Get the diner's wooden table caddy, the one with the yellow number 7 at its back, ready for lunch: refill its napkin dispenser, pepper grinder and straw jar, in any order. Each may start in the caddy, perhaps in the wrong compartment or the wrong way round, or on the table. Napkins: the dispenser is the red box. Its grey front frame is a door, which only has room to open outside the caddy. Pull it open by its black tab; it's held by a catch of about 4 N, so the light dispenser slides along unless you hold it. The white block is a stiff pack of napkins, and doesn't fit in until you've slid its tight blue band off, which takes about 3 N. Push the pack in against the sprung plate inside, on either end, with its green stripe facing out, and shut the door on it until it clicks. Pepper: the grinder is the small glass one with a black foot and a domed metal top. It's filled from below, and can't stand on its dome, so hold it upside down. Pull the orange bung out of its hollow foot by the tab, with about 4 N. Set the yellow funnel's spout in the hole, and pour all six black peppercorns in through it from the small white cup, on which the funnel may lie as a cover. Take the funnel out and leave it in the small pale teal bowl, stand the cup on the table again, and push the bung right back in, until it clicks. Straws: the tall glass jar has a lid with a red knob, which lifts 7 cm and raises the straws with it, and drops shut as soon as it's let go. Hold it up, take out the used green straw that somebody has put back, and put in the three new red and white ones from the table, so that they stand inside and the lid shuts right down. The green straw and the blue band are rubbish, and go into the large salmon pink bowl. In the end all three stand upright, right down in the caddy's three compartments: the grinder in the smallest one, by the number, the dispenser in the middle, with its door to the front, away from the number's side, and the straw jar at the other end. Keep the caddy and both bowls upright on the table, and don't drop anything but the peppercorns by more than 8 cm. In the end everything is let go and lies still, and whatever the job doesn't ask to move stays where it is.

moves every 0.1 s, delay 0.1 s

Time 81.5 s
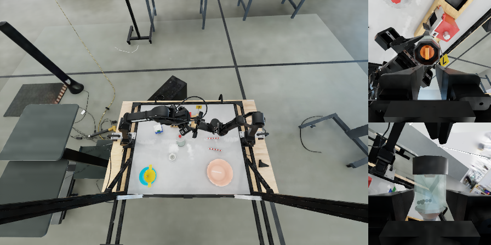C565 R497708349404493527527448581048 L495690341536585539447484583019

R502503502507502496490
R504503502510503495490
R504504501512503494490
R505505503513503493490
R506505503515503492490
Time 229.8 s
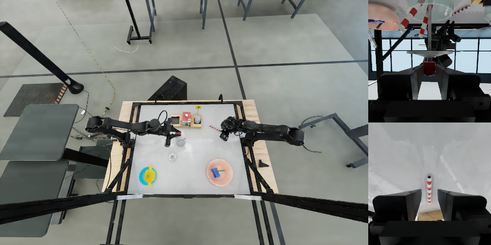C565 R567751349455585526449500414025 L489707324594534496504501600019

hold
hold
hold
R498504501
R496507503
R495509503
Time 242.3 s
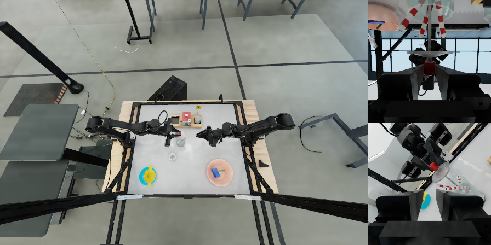C565 R516703320402518496512578561019 L489707324594534496504501600019

R538496487474499492500
R539500489474500492500
R538503489476500492500
R536506492478501492500
R533506493480501492500
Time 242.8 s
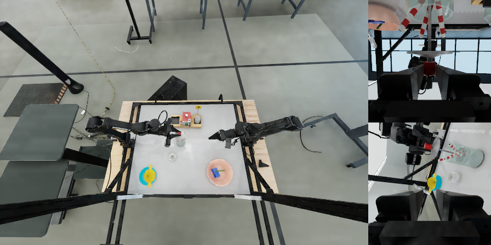C565 R535702314405527486524594523019 L489707324594534496504501600019

R529507494482501493500
R524507496486501494500
R518506497490501496500
R510504499494501497500
R504502499
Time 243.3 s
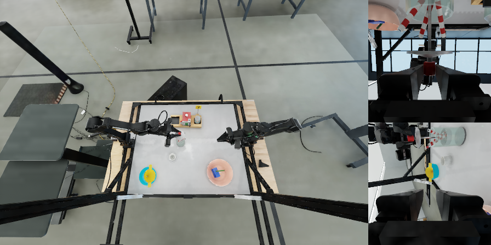C565 R548705311408533480534594498019 L489707324594534496504501600019

hold
hold
hold
hold
L500504500
L501509500
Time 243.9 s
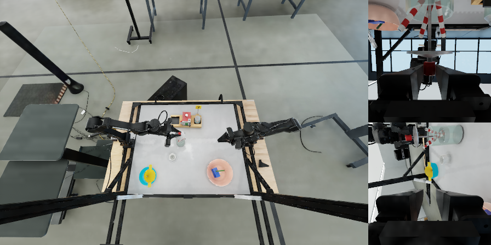C565 R548705311408533480535594497019 L489707324594534496504501600019

L501511500
L500512500
L500512500
L500512500
L500511500
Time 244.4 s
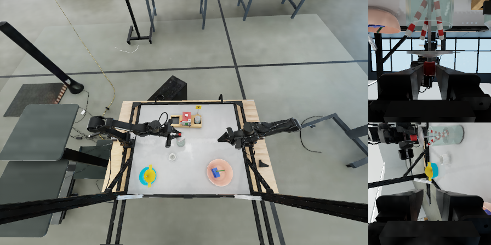C565 R548705311408533480534594497019 L489712324594533496504501600019

L500511500
L500512500
L500513500
L500508500
L499507500
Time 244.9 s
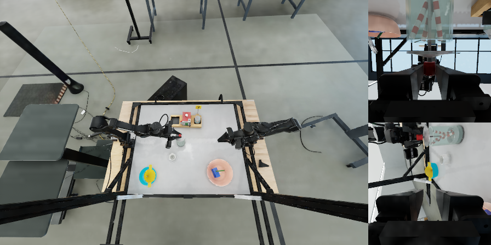C565 R548705311408533480534594497019 L489717324594533496504501600019

L500507500
L500507500
L500506500
L500505500
L500504500500500500523
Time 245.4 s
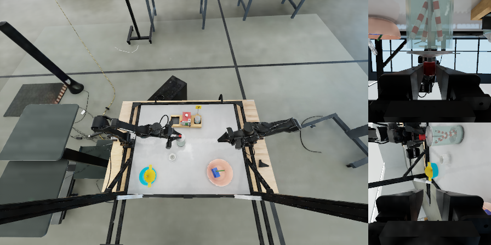C565 R548705311408533480534594497019 L489719324594533496504501600019

L499502500500500500523
L499501500500500501519
L499502500
L500502500
hold
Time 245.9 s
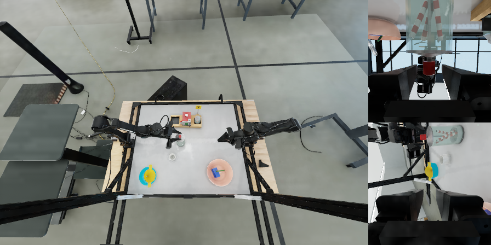C565 R548705311408533480534594497019 L489720324594534496504501600040

hold
L499488500500500500540
L499475500499500500540
L500481500500500500527
L500494500500500500507
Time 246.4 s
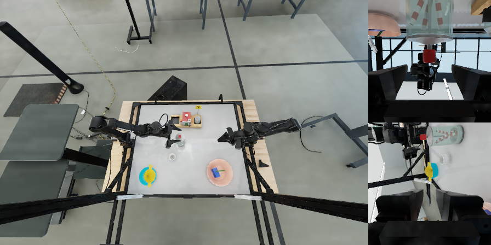C565 R548705311408533480534594497019 L489714324594533496504501600076

hold
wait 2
L488516500500500506500
L465546501501500516500
L457553501501500518500
L475530500500501510500
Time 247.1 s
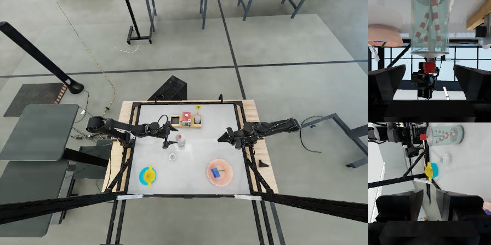C565 R548705311408533480534594497019 L481724324589545496504501600079

L494506500
hold
hold
hold
L504501500
L508501500
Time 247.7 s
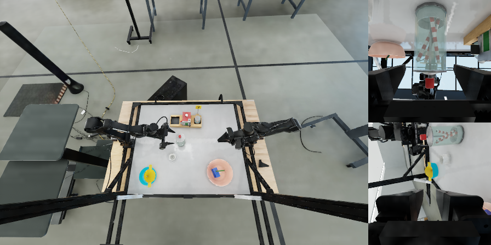C565 R548705311408533480534594497019 L477728324587550495505502600079

L512503499
L513506499
L513508499
L513507500
L513507500
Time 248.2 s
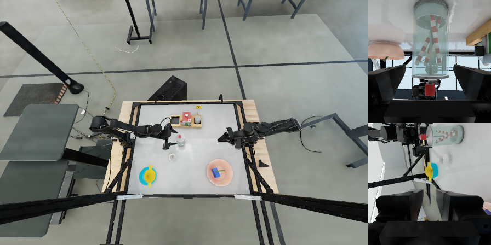C565 R548705311408533480534594497019 L483731324587549495505501600079

L513506500
L512507500
L508504500
L505502500
L503501500
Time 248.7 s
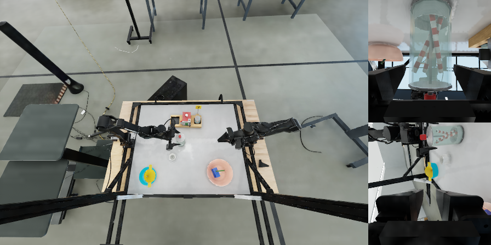C565 R548705311408533480534594497019 L488734324587550495505501600079

L502501500500499500460
L501501500500499500460
L501500500500500500460
L500500500500500500460
L500500500500500500460
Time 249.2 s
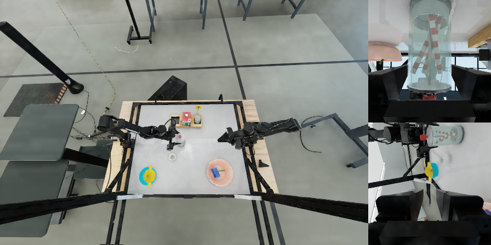C565 R548705311408533480534594497019 L489734324587549496504502600067

L497482510501502502490
L494464519503503504490
L498468514502502500490
L500486504
L501497499
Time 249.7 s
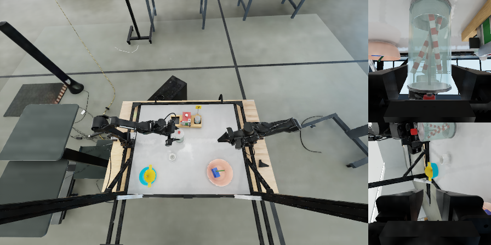C565 R548705311408533480534594497019 L487726329584553495506499600067

hold
L501497500
L501497500
L501497500
hold
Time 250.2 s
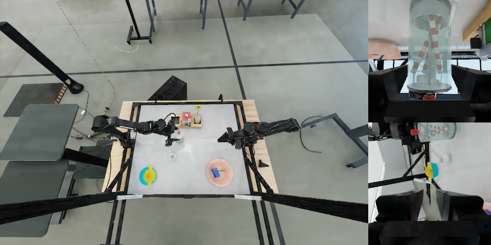C565 R548705311408533480534594497019 L487726328585553494506500600068

hold
hold
hold
L500501502501501501490
L499502506501504503490
L497505512501507504490
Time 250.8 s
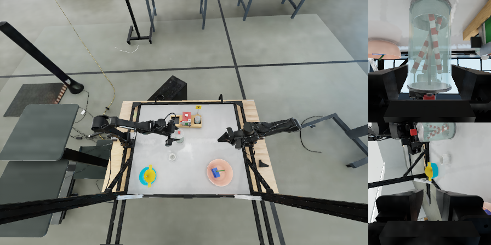C565 R548705311408533480534594497019 L487726329584553493508500600068

L495506518501509505490
L492505521500512505490
L489503524499513504490
L486499524497514502490
L484495524496513499490
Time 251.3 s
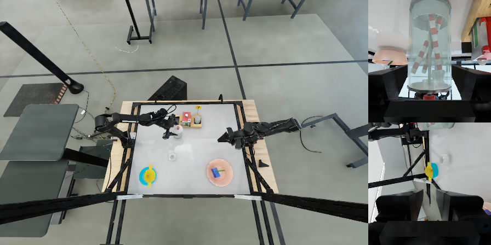C565 R548705311408533480534594497019 L483727339578558478526503597068

L483491524495511497490
L484488522495509495490
L486487519495507494490
L489488514495505494490
L493493508497504496490
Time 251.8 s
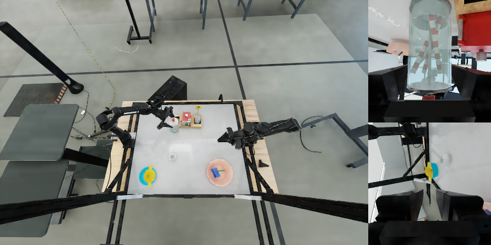C565 R548705311408533480534594497019 L476721350578549461540508591068

L497498503
hold
hold
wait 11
L502504519502494500490
L503511557506484500490
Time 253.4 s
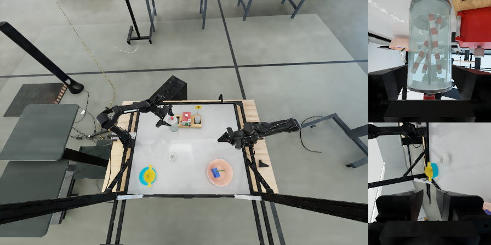C565 R548705311408533480534594497019 L475720352579546459542509590068

L502514568507482501490
L500508540505489501490
L500502508
L500500498
hold
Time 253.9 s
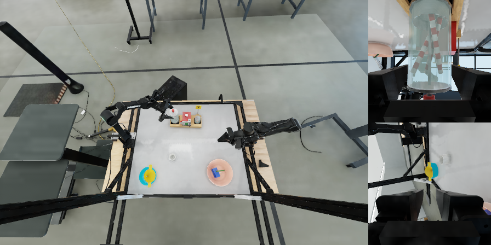C565 R548705311408533480534594497019 L476724370584550476526503597068

hold
hold
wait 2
L500502499
L500504499499499499490
L500504499
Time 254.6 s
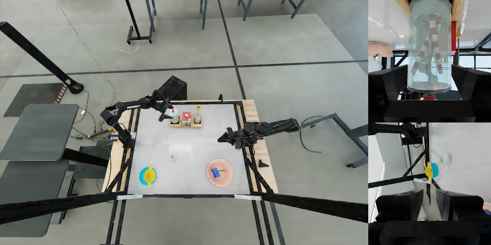C565 R548705311408533480534594497019 L476725370584549477526502597068

L500504499
L500504500
L500504500
L500504500
L500505500
